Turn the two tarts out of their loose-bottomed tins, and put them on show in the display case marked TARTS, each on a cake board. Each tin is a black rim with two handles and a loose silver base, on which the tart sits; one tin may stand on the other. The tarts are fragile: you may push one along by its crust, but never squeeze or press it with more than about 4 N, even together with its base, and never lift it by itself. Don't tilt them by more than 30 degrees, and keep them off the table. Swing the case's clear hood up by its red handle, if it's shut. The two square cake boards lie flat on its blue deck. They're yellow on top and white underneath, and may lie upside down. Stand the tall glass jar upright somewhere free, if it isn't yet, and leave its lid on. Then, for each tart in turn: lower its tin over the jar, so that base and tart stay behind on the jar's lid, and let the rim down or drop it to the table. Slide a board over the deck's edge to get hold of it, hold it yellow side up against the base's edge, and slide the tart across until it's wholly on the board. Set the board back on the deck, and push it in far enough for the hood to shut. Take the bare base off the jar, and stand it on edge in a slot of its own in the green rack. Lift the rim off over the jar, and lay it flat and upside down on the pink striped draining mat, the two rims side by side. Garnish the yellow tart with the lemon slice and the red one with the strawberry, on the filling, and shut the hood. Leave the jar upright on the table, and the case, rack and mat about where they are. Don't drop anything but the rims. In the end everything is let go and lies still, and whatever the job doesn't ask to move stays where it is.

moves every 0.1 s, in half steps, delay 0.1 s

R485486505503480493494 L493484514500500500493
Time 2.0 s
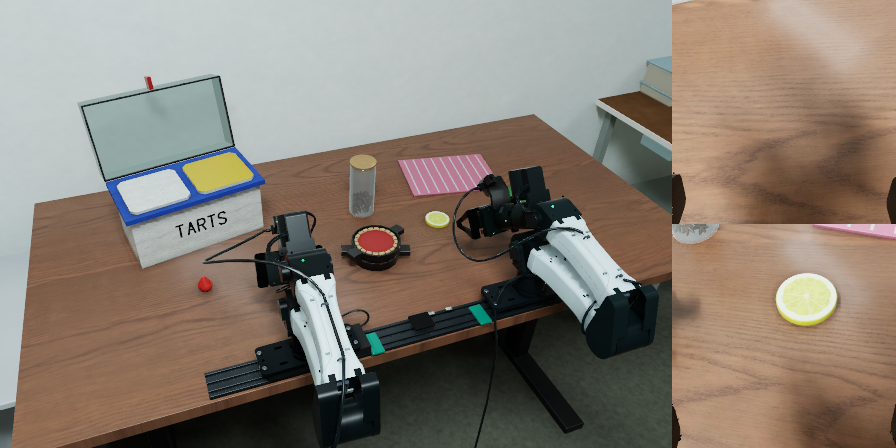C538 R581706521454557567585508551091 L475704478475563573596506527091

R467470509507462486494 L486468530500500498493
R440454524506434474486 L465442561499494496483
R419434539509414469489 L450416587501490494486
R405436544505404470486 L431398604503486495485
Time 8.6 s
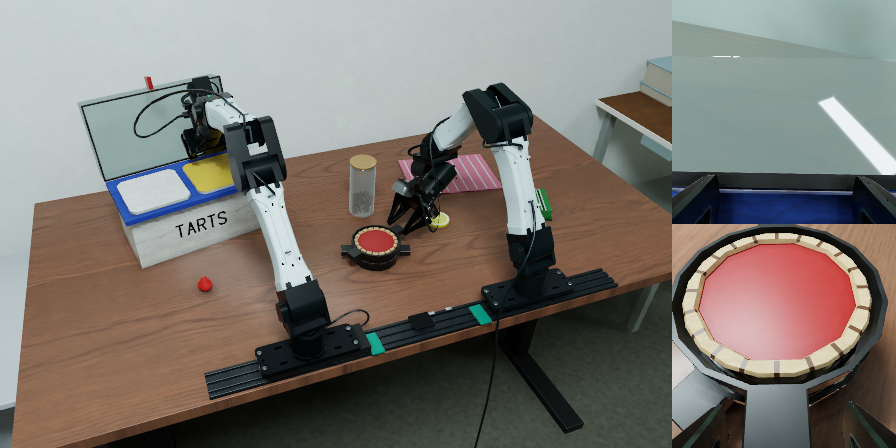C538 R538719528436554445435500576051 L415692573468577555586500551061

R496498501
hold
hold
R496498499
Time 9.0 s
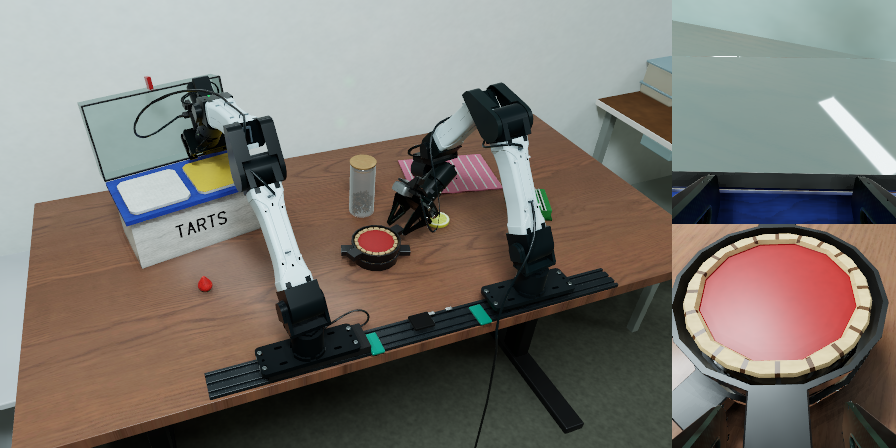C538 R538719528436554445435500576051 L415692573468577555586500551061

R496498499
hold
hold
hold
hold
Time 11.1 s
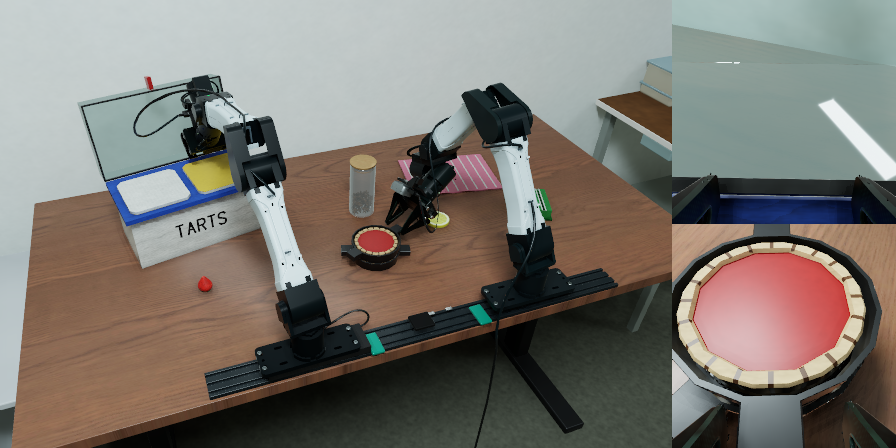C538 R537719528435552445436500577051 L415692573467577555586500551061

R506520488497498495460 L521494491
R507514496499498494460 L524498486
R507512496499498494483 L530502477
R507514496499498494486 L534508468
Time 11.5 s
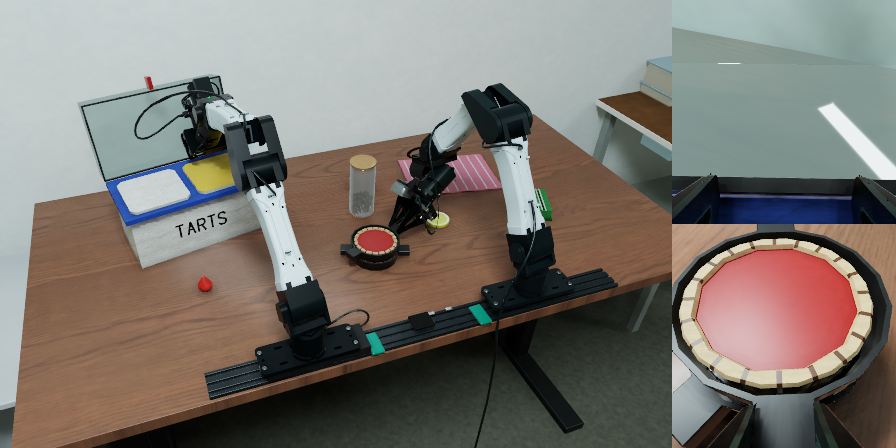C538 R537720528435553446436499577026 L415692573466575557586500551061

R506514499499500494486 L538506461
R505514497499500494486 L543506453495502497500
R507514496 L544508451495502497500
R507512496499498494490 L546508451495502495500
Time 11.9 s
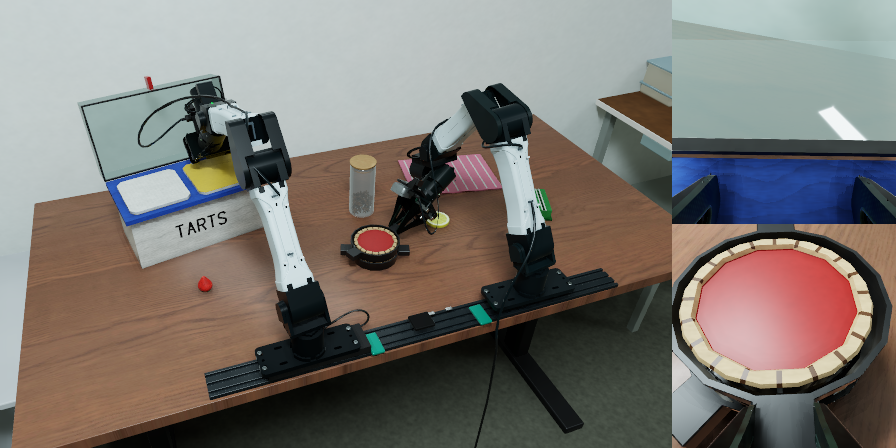C538 R537720528435553446436499577026 L418692569466574558586500551061

R498474498498502498490 L548510450493502495500
R488438503497506503490 L548512450495502495500
R492402500486522501490 L547514452495502495500
R492372500480538502490 L545514453495502495500
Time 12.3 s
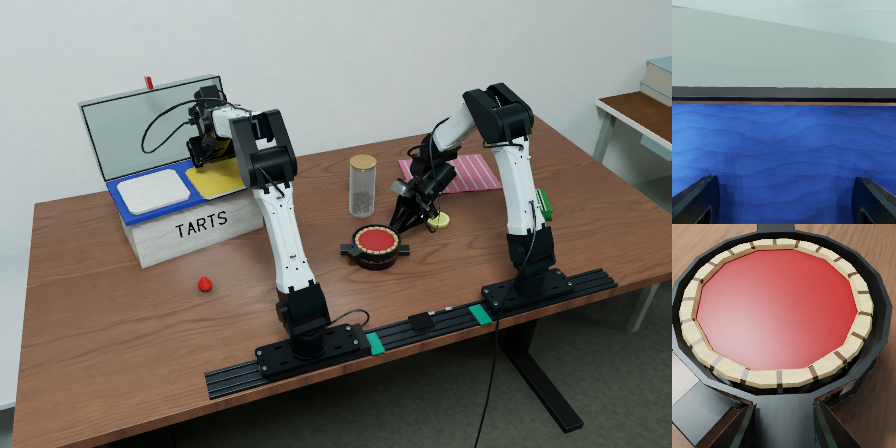C538 R537717527435553446437502578026 L421691563466574558586500550061

R493354497476556501490 L540516460495502495500
R496352491471568500490 L537516465495502495500
R497364495472578496490 L530484479497502497500
R497378497472582492490 L526450486500502498500
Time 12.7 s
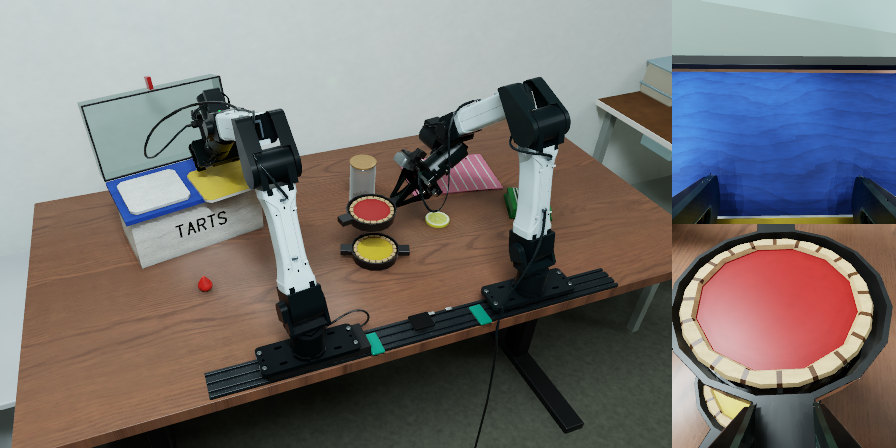C538 R536696529423553466458497591026 L423691559465573559586500550061

R494404512472586494490 L526420486502500491500
R487426523476588495490 L526394488509498488500
R484448538477592499490 L548406460535486472500
R483460551482594502490 L569432425553474455500
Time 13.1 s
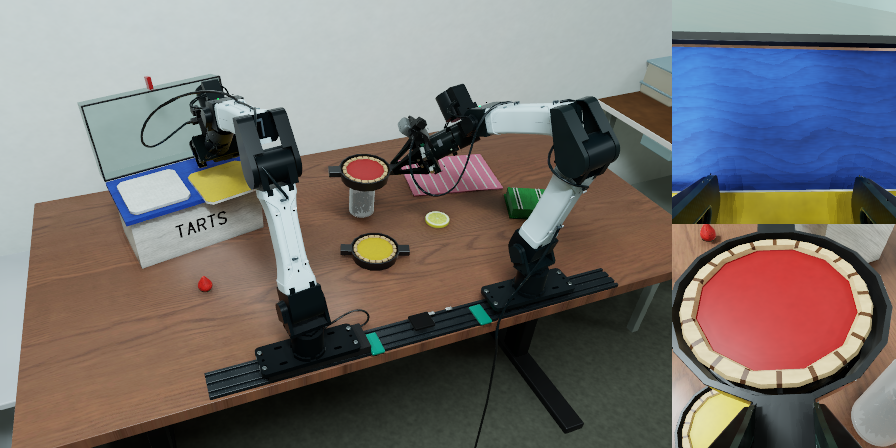C538 R532675532414550505503495600026 L426685556470577557585495552061

R480480564484596504490 L589454387563464443500
R478494573489598505490 L589468375567458435500
R477480577492598512490 L585480378569458433500
R475462581498600517490 L580488383571458433500
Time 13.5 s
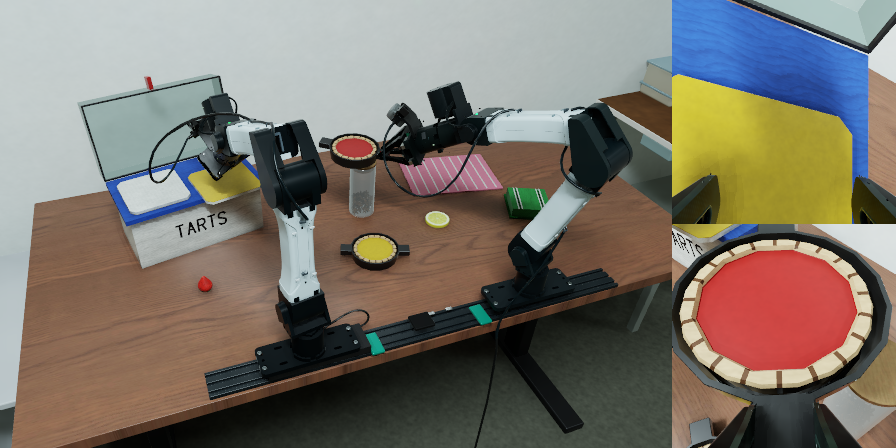C538 R525671539421547538543498590026 L437679538473559576568455558061

R484468575498600517490 L566506401569456433494
R489462568500600518490 L556520413567454434494
R499460560502600520490 L537540430567452434491
R506460552503600522490 L523554439567450434493
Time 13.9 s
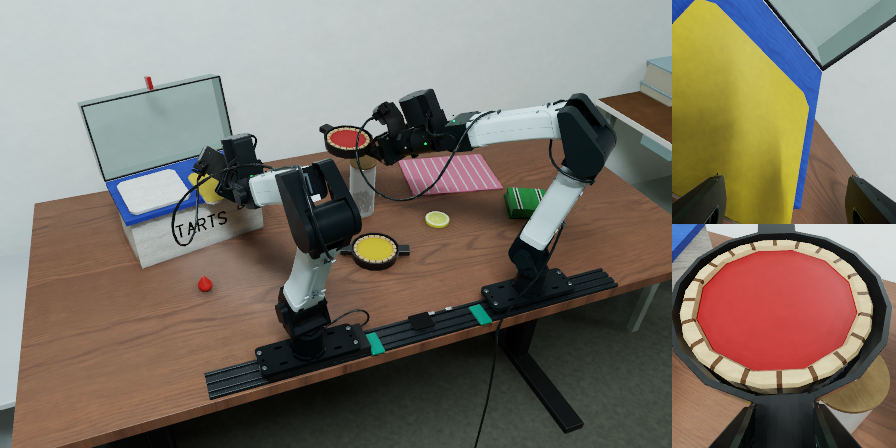C538 R520672544438548562572502570026 L444678525468535588542422546054

R517488539501596514490 L513568448563450434493
R525510529500592510490 L506582447559452435500
R519506522502582508490 L506580462547462446500
R508486519507572511490 L508576473537472457500
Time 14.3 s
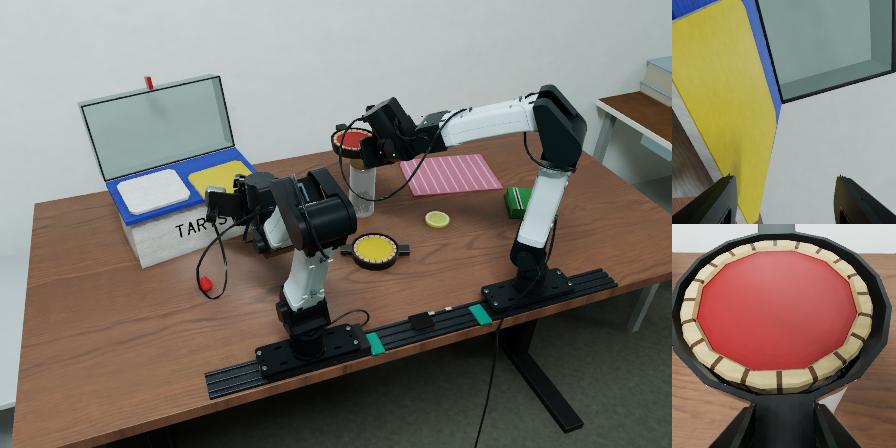C538 R520679546473555579595500532026 L446685519453507588509401512046

R500476516513550511490 L503552493523484474500
R497480513515534511490 L497542505507494486500
R503490512513522503490 L497526505501498494500
R500494510513514501490 L499506506
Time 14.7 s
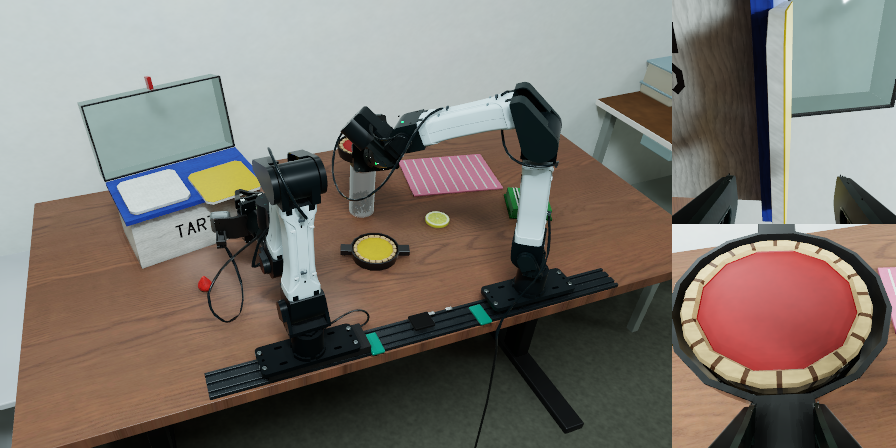C538 R519681546486555582599502516026 L446693520448505586499400505046

R500486510513510501490 L500494502
R500480510515510501490 L502492498
R502482510514510499490 L505492495
R502482510514508499490 L505494495
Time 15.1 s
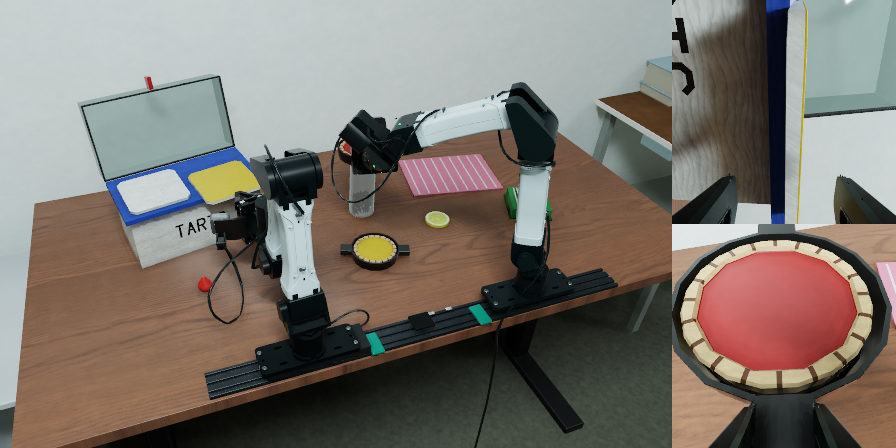C538 R519681546486555582599502515026 L445694521448504586499400504046

R502482510512508499490 L505492495
R504482509512508497490 L507492496
R504484509512508497490 L505492495
R504484509512508497490 L505492495
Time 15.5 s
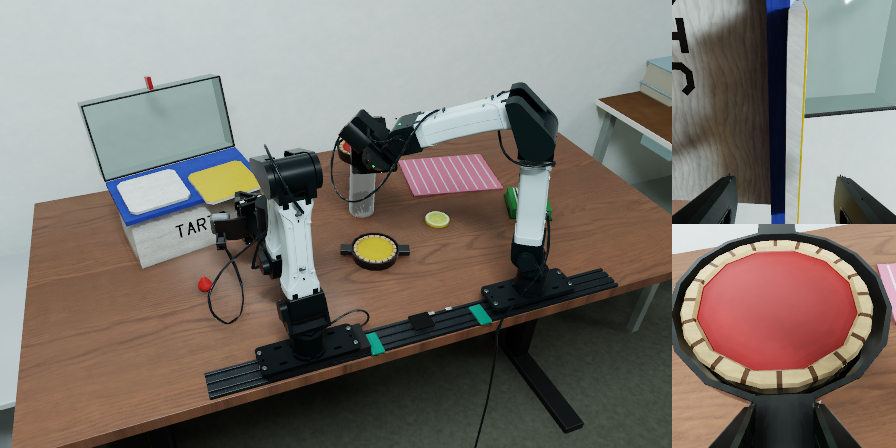C538 R519681546486555582599503515026 L445694521448504586499400504046

R504484509512508497490 L505492497
R504484509512508497490 L505492497
R504484509512508497490 L505492495
R504484507512508497490 L505492495
R502484508510506500490 L505492495
R501484506506504501490 L505492495
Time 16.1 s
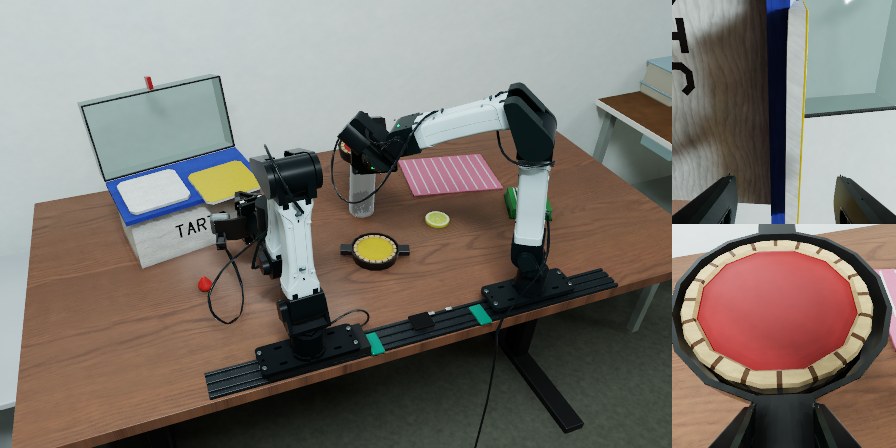C538 R519681547488553584599501513026 L445694521448504586499400504046

R499486504504504501490 L505492495
R499488504 L505492495
R499490504 L505492495
R501492504 L505492495
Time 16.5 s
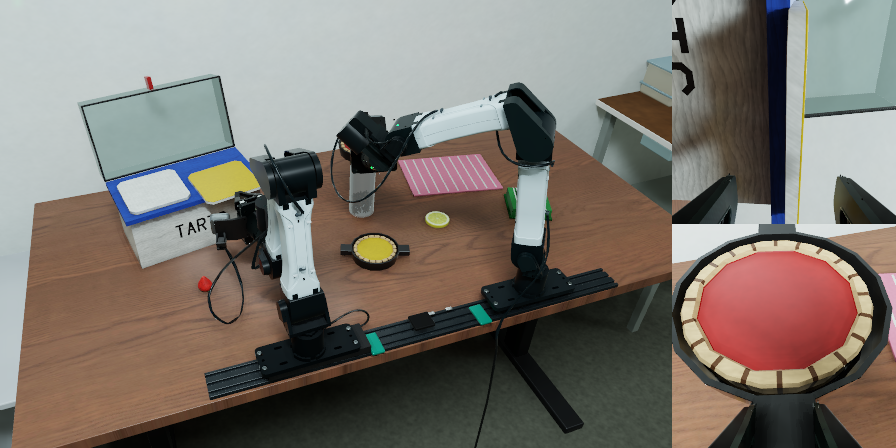C538 R519680547489552585599501513026 L445694521448504586499400504046

R500492502 L505492495
R500490502 L505492495
R500490502 L505494495
R500490502 L505494495
R500490502 L505494495
R500490502 L503496495
R498492502 L503496493
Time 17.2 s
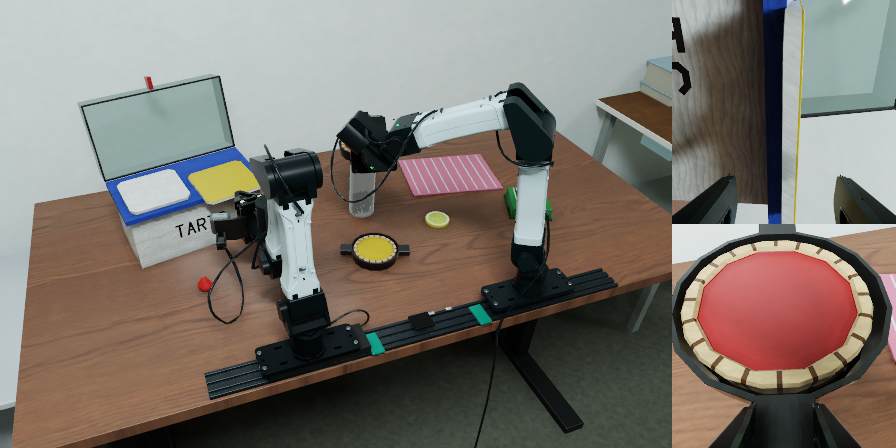C538 R519680547489551585599501512026 L445693521448503586499400503046

R500496502 L503496493
L503496495
L503496495
L505496495
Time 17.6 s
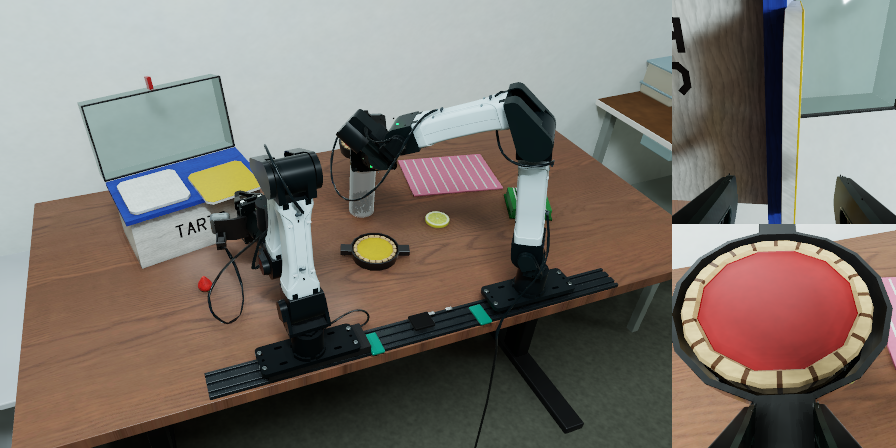C538 R519679547490551586599501511026 L445693521448503586499400503046

L503496495
L503496495
R515516503498498498490 L503496495
R531530503497498497490 L503496495
R533558503494498491490 L503496495
R529572500493496487490 L503496495
R519558504494498493490 L503496495
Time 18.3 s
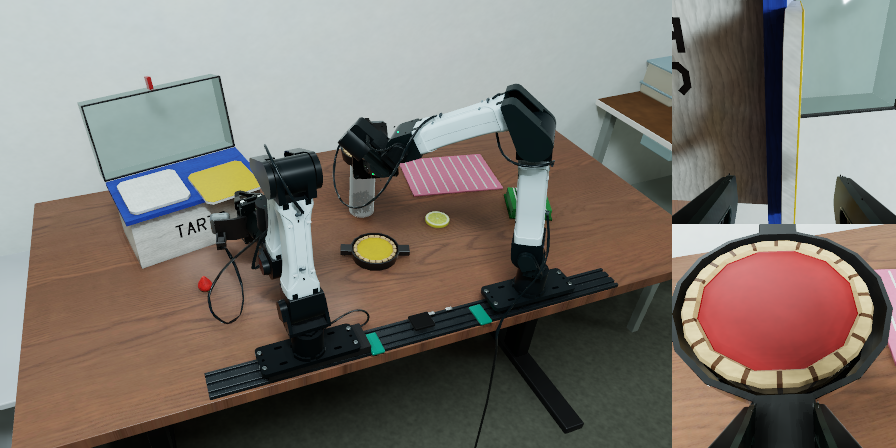C538 R520684547490551585599500512026 L445693521448503586499400503046

R517554504494498493490 L503498495
R521566501493498489490 L503502495
R524576499491498486490 L501502496
R523586493491498486490 L501502496
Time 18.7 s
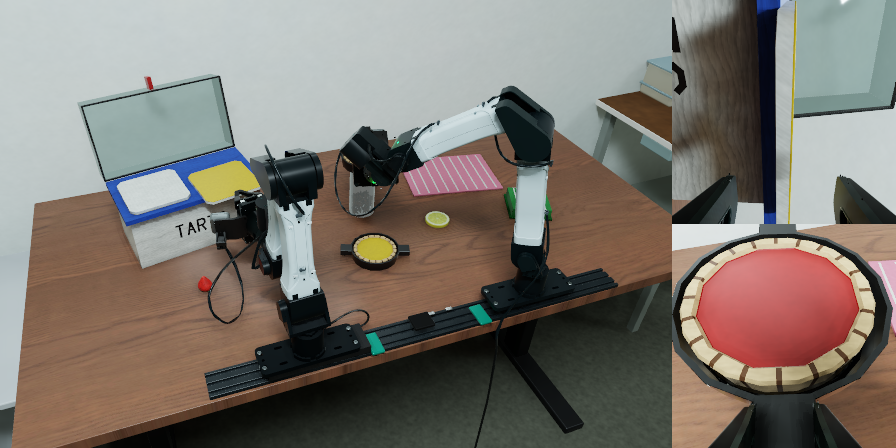C538 R521689547489551585599501512026 L445692520448503586499400502046

R520592489491498488490
R520602489491496490490
R523608491491498490490
R526614490491498488490
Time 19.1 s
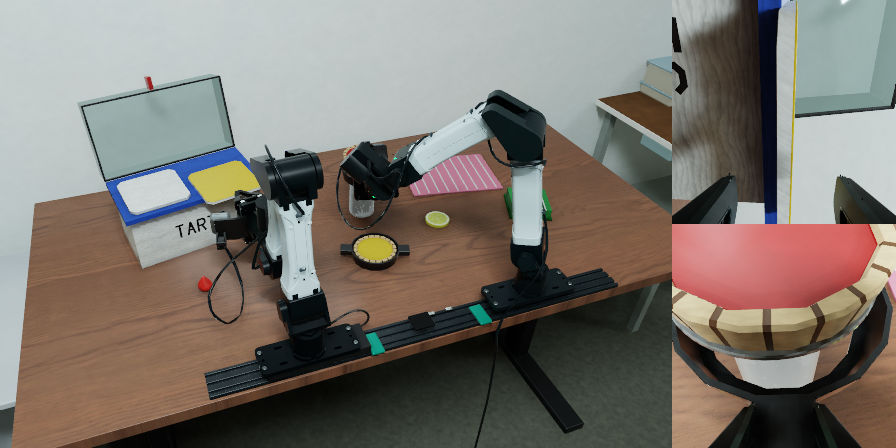C538 R521699547490551585599500512026 L445693520448503586499400502046

R526614490491498488490
R526610490491498490490
R526604490494498491490
R526590488494498491490
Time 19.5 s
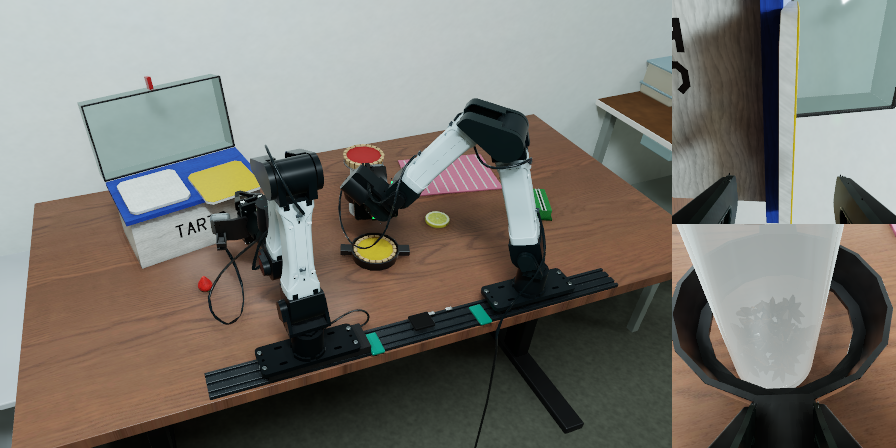C538 R522715547490551585599499512026 L446693520448503586499400503046

R526576488492498492490
R524556488492498492490
R522546489494498493490
R509526494495498497528
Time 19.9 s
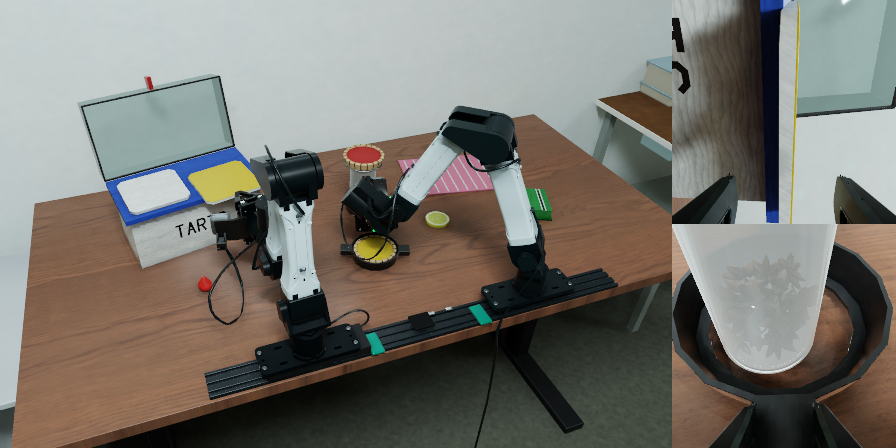C538 R522721546490552585599499512026 L446693520448503586499400503046

R500510498496498501528
R499506496496498501517
R497508497
R501510496496496501500
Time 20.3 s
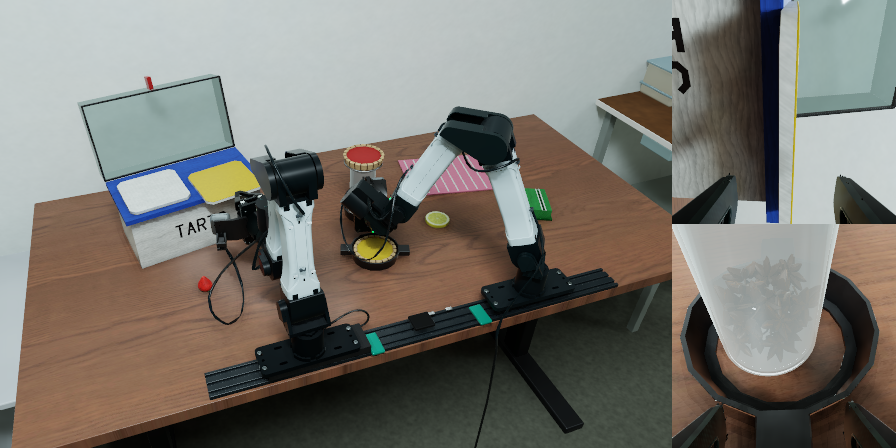C538 R522721547490551586599500512052 L446693520448503586499400503046

R503512495494496499500
R505514493494496499500
R505516493493496497500
R515512468491494496500
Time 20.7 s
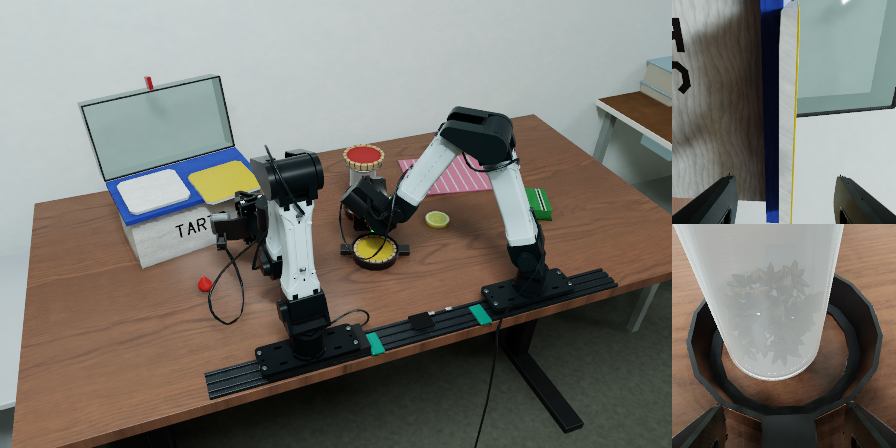C538 R522720547490550586599501511052 L446693520448503586499400503046

R524508443487492497500
R510464426473470490500
R492420422460452485500
R489380461448432481494
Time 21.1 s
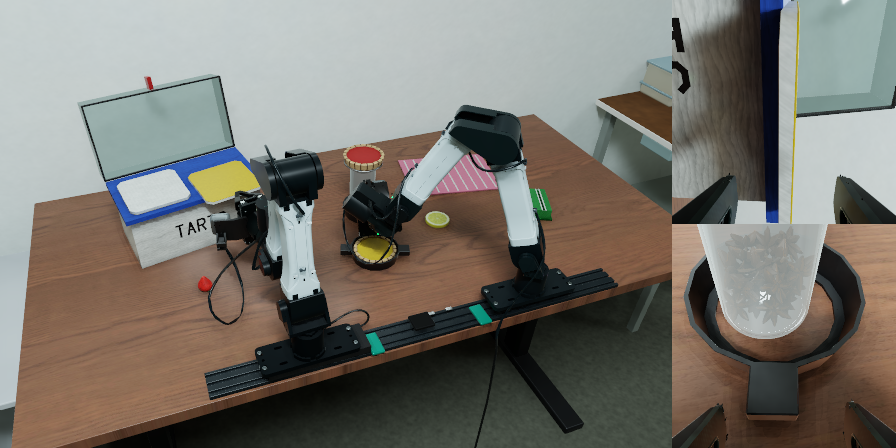C538 R526716538489560579598491520052 L446693520448503586499400503046

R488368494441416476494
R498366517447402481500
R500372518453390492500
R496394509460380505500
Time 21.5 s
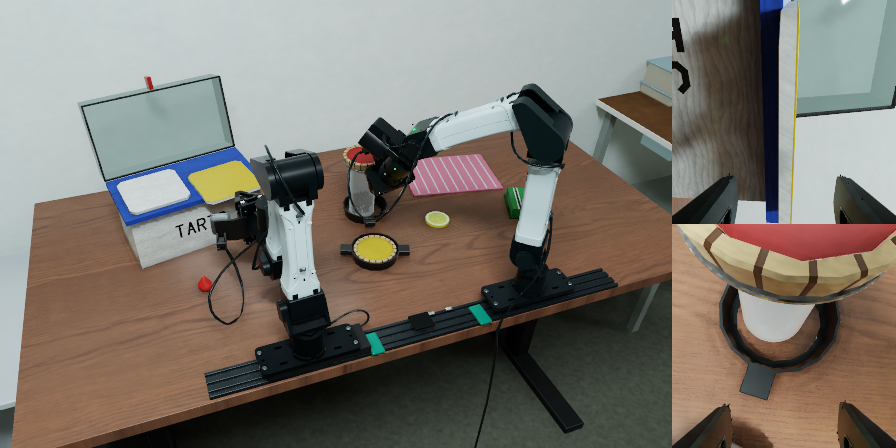C538 R528694543478578558587489548047 L446693520448503586499400503046

R491406506465376518500
R493410506478378532500
R492406508490380545500
R496418517509390549500
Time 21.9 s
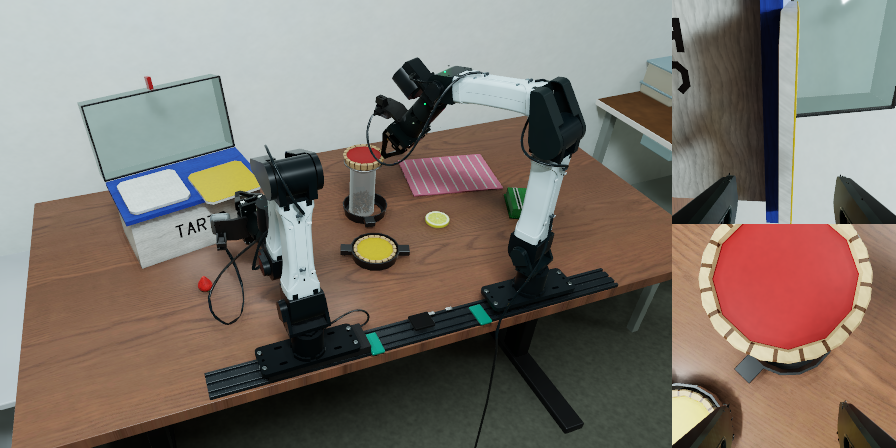C538 R533677552454584530556501583047 L446693520448503586499400503046

R496420530525402554500
R498440525524420550500
R498458519516434544500
R482482504503456532500
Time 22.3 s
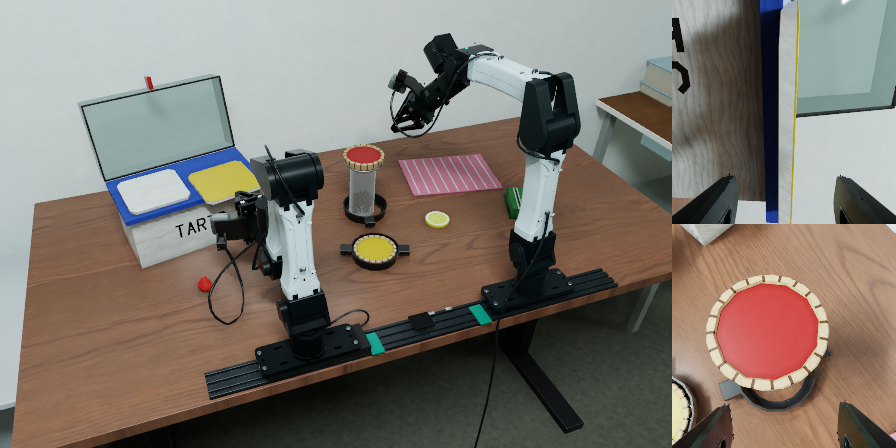C538 R537666563430570515519499598047 L446693520448503586499400503046

R467492497497474523500
R462492488494482518500
R467490489495486515500
R472492484495486513500
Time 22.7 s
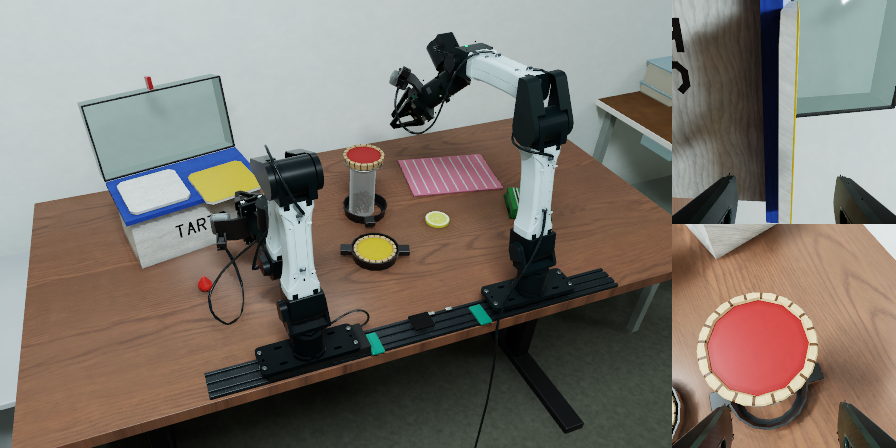C538 R535665565426567512513497599047 L446693520448503586499400503046

R477496481492488512500
R483496481491488512500
R483496481491488512500
R484496483491490512500
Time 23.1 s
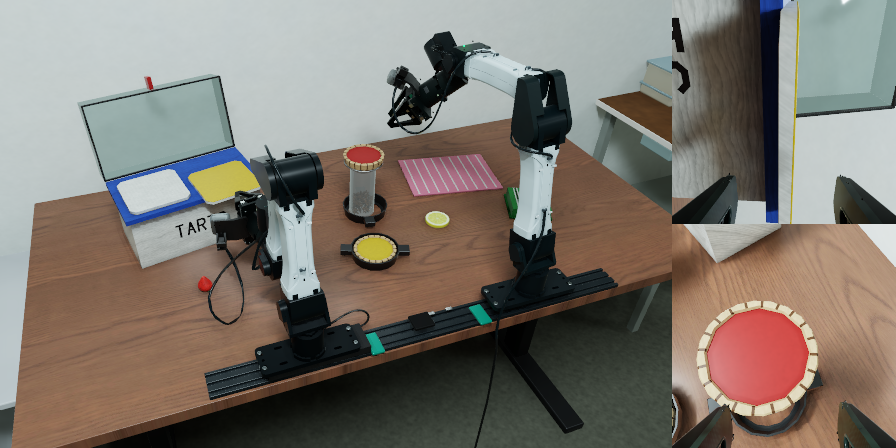C538 R533665565426566512512496599047 L446693520448503586499400503046

R485498481491490512500
R485498481491490512500
R485498481491488512500
R485498479491488512500
R485498481491488512500
R485498481491488512500
R485498481490488510500
R485498481490490510500
R487500478490490510500
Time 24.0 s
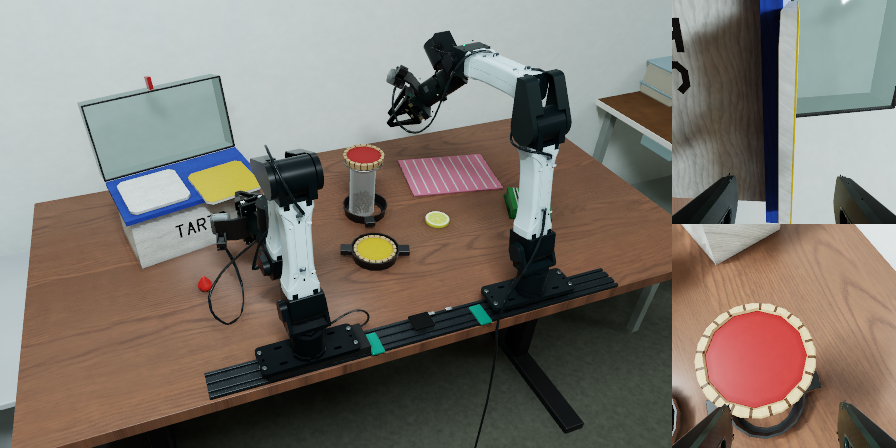C538 R533665566426566512512496599047 L446693520448503586499400503046

R487500478490490510500
R487500478490488510500
R487500478490488510500 L489502523500494502480
R487500478490490510500 L476502548501488506480
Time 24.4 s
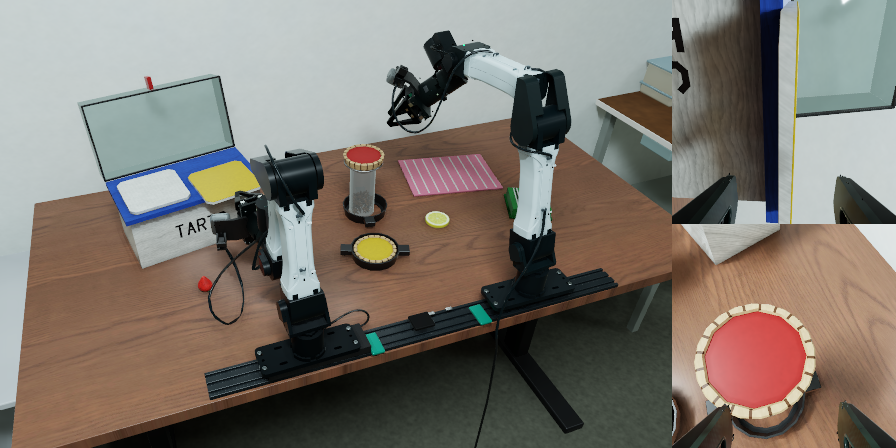C538 R533665566426566512512496599047 L445692520448502585499400502035

R487500478491490512500 L469508560499492504489
R487500478490490510500 L468512557
R487502478490488510500 L476512538
R488502476490488510500 L480514529494500501500
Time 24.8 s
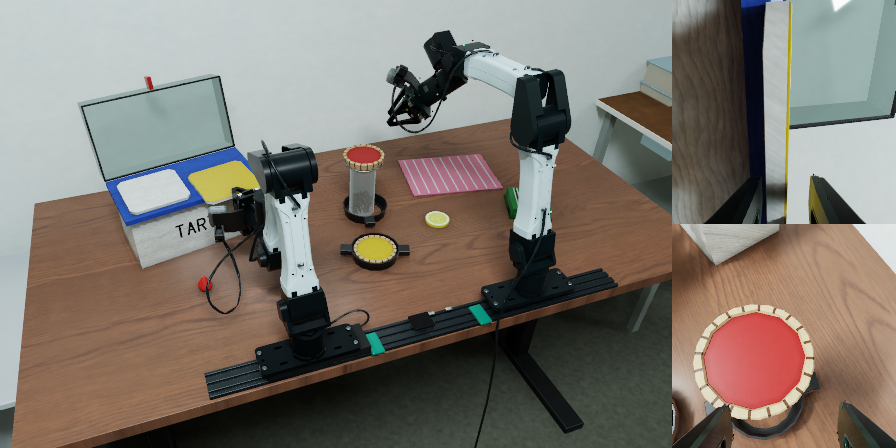C538 R533665566425566512512496599047 L442692528446500584500400500025

R488502476490490510500 L492508512496500501475
R488502476490490510500 L500500500498500500475
R488502476490490510500 L500500500498500500494
R488502476490488510500 L500500500498500500493
